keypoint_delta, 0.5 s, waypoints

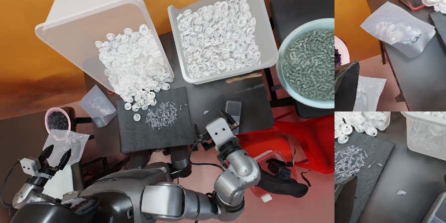R 19 511 -14, -44 61 66, 85 4 53, 80. L -538 521 -132, 12 59 80, 99 -2 -13, 80. Camera 696, -21 98 2, 98 21 0

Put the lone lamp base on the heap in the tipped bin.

L504519520507506490508508496
